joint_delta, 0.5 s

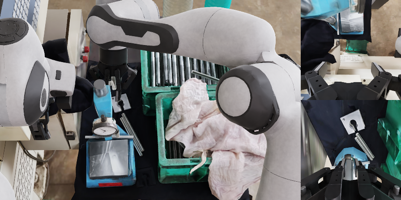R joints -9 49 48 -89 -15 100 3, 489 105 124, -50 5 -86, -11 -99 1, 17. L joints 1 -40 0 -154 0 114 46, 331 236 298, -1 0 -100, -100 0 1, 85. Camera -117 4 1222, 47 0 -88, -1 -100 0

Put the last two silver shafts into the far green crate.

R593623461681461350417515
